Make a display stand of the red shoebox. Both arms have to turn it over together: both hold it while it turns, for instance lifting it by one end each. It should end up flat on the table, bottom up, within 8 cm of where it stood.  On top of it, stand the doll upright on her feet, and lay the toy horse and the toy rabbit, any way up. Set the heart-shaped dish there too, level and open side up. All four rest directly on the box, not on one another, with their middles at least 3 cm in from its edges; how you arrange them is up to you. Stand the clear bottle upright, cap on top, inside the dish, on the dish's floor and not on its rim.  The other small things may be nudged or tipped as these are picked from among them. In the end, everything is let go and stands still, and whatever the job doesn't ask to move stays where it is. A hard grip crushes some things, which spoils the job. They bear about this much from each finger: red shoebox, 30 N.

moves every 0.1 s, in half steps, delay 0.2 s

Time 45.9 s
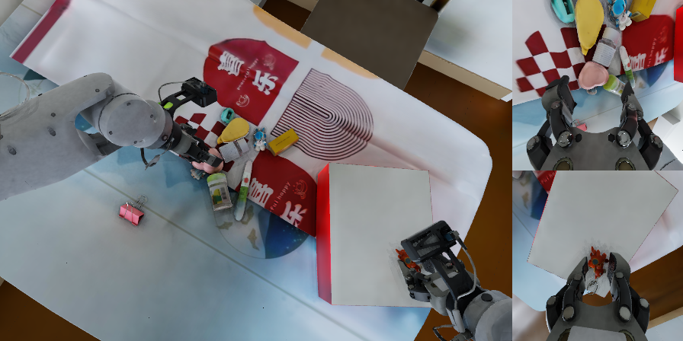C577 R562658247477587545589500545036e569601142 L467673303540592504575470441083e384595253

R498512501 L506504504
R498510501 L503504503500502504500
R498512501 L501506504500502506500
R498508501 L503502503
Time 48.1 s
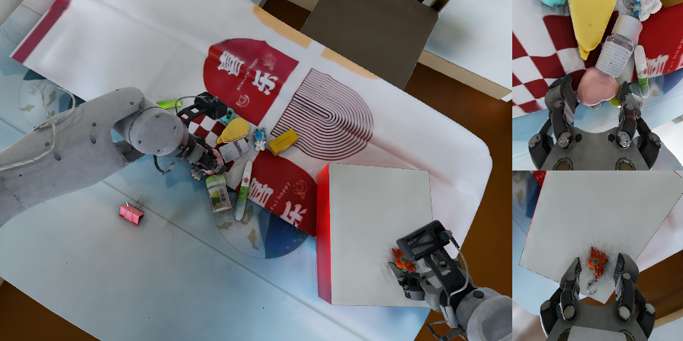C577 R562662248477587545589500545062e568602142 L469687301534594501576473440073e393599253

L500502500500500500494
L500502500500500500494
R500492500 L500494500500500500494
R502486499 L499488503500500500504
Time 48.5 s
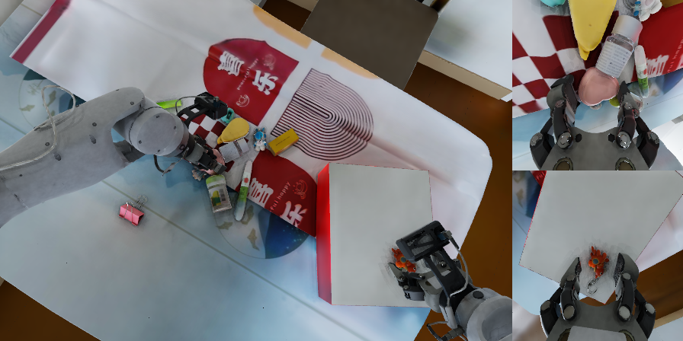C577 R562662247477587545589500545062e568602142 L469687301534594501576473440070e393599253

R502470495 L499468509
R503456492 L499452513
R496446489508502503500 L508434503496498495500
R488446485512504508500 L513428489490498491500
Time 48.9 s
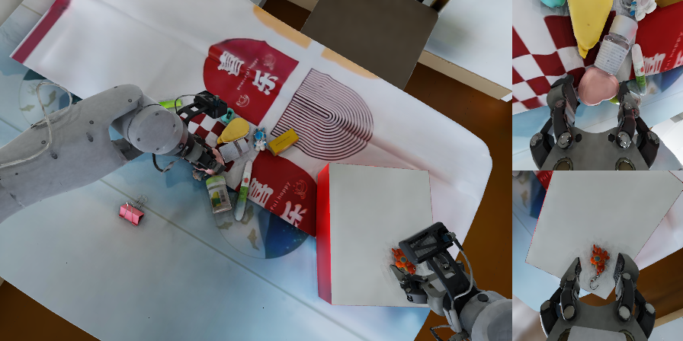C577 R562658246477587544589501545062e569601141 L469683301533594500576473440070e392598253

R479460478515504511500 L518434474487498488500e480498497
R470472478516504513500 L521442461484498487500e483504494
R471482475514504514500 L522454457482498488500
R469484476516504513500 L519456456483498490500
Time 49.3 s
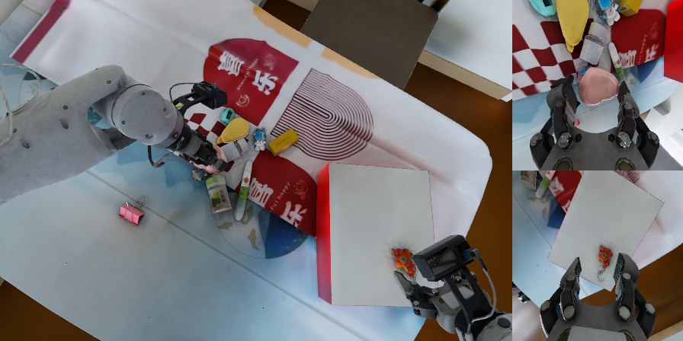C577 R557647244472579555591503542062e571598131 L473669296541591492574462445070e388596254

R466486475516504513500 L520454451482498488500
R464486473514504514500 L523454448480498487500
R480492482508504510500 L512472470488498492500
R480494482510502509500 L512470470488500492500
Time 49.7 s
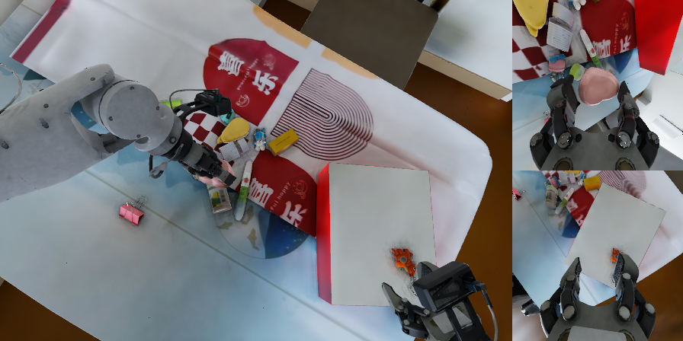C577 R550643240466568565591508540062e571596121 L478660286549585480571448452070e385596253

R469486482516504513500 L517460457483498490500
R464486473514504514500 L523454450482498488500
R477494479507502508500 L512472470488498492500
R477494481510504509500e495492470 L512470470488498492500
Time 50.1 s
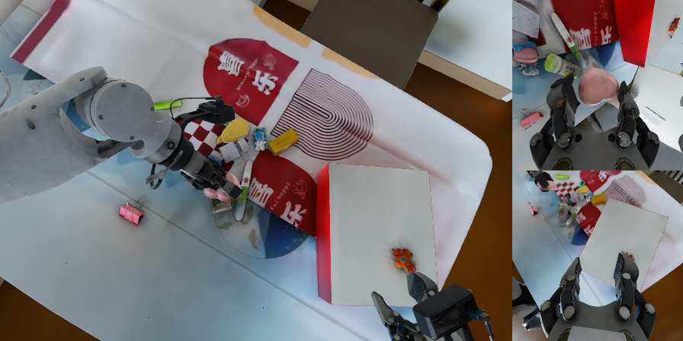C577 R545640238463559572592511539062e571594115 L481654279554580473568440458070e383597252

R469484482516506513500e492486464 L517460457483498490500
R462488474515504516500 L523454448481500486500
R477496481508502510500 L512472470488498492500
R478496483507502508500 L512472470488498492500e488496498
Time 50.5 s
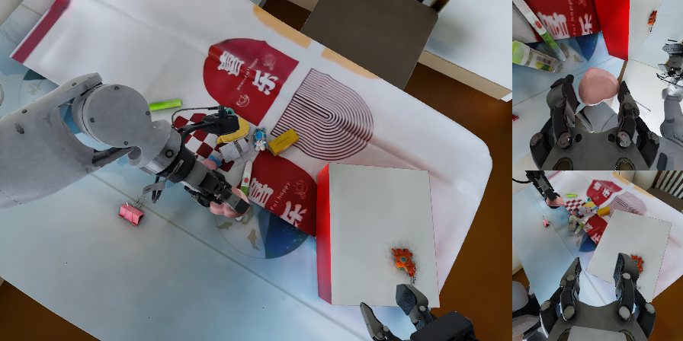C577 R539636235461548579592515537062e570591108 L485646270560572465563431466070e381598250

R469484482515504511500 L520460458482498488500e488498496
R463486476517504515500 L521456449480498488500
R476498482508502510500 L512472470489498494500
R476498482508502510500 L514472469490500491500
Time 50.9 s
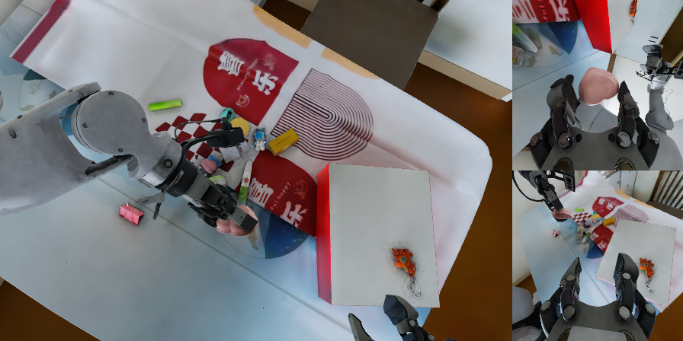C577 R533632231459533585591519536062e570586103 L489638260566561457557421477070e379599249

R469486480514504514500 L520460458484498487500
R460488475514504514500 L523454448480498487500
R474496482507502508500 L515470466488498492500
R474496482508502510500 L515470466488498492500
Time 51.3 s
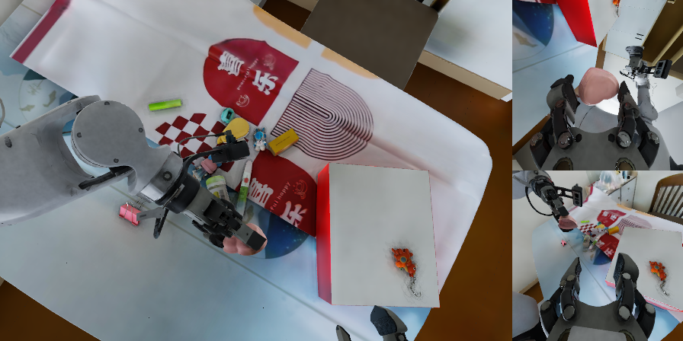C577 R528629228459523588591523536062e569584101 L492632254571553453553416485070e378601247

R469486482514504514500 L521460455483498490500
R458488476515502516500 L525454445480500487500
R474494484508502510500 L515470466487500490500
R469490480512504515500 L515470466488498492500
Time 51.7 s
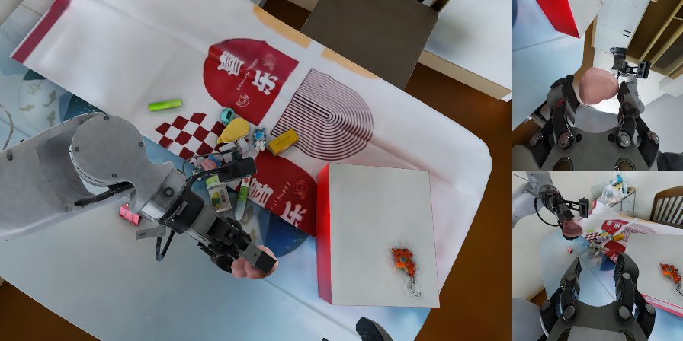C577 R522626225460511591589526536062e569583100 L496625245575542448547412495070e378605245

R456476475523506519500 L522458457483498490500
R459490478515504516500 L517466461487500490500e509528479
R460488481516504518500 L509482479493500492500e506522483
R454478482523506521500 L507484484493500494500
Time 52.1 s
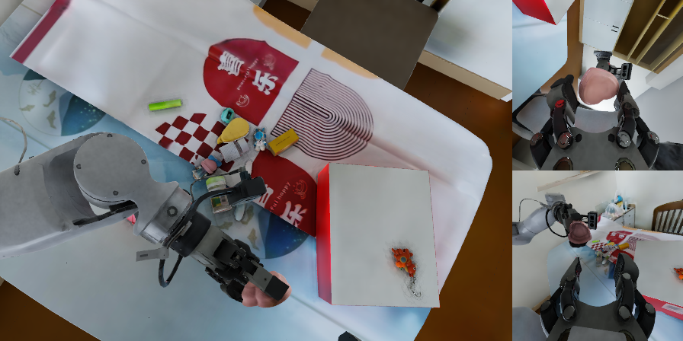C577 R516622221462496593588530537062e567586098 L500618237577532445541409505070e379608242

R465490488513504516500 L504486488
R474494504513504516510 L502492495
R473488513520506518510
R474492515516506518507
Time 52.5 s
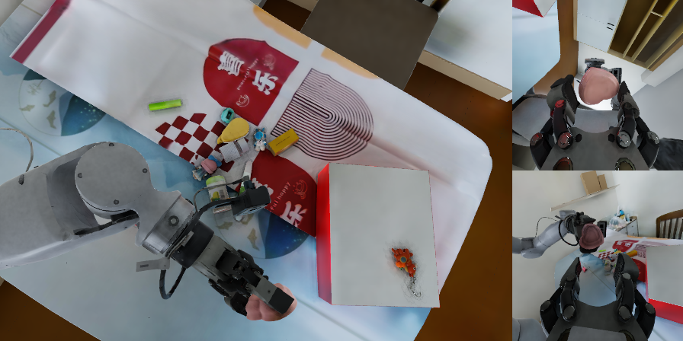C577 R508618218466480592585535539064e563594097 L501615234578528444538408508070e380611240

R483496517511504513518
R488496520510502509517
R490498519509502507510
R491498516509502505500e472536507
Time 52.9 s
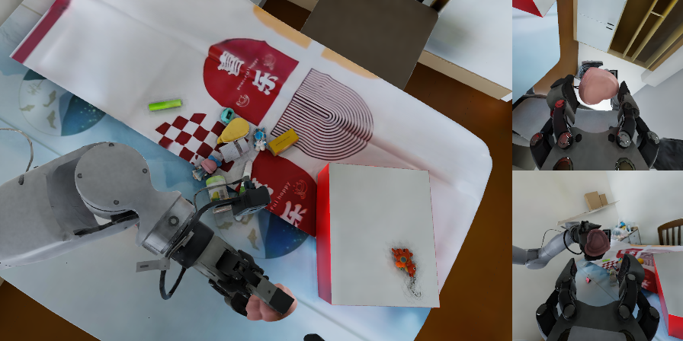C577 R504617221472468590583540540083e557606099 L501615234578527444538408508070e380611240

R493498514507502506500e474532506
R497500510504502505500
R497500510504502505500
R494500513504502505500
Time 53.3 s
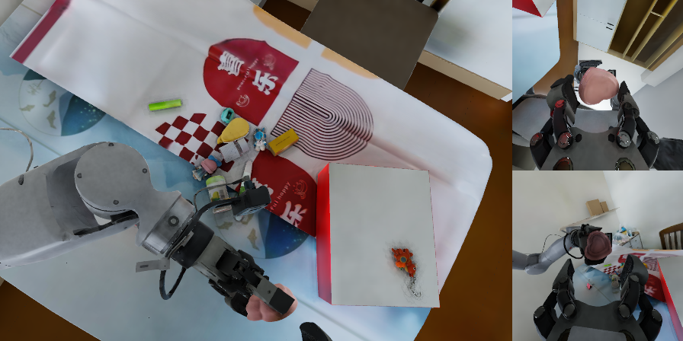C577 R503616224475462589582541541088e552613101 L501615234578527444538408508070e380611240

R494498511
R498498505
hold
hold
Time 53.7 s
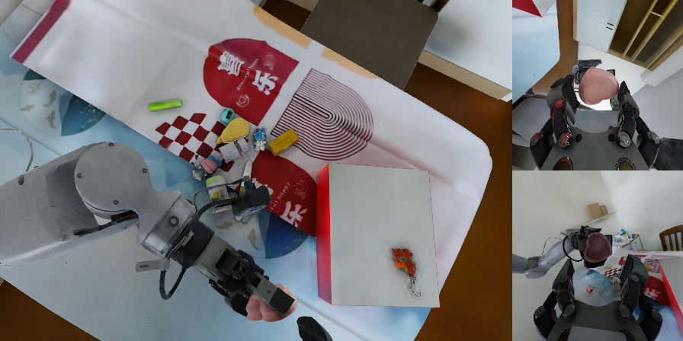C577 R502616226476460588581542541088e550616102 L501615234578527444538408508070e380611240

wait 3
R493500514505496502500
R489498526510490505500
R486492540510492505500
R483490545510494503500
R484490534507496502500
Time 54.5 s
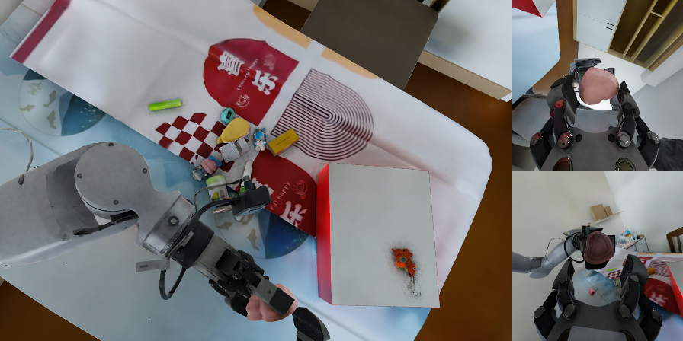C577 R500616229473456586578542546088e548619106 L501615234578527444538408508070e380611240

R490494523
R494498511500500500494
R498500505500500500494
R501500502500500500489
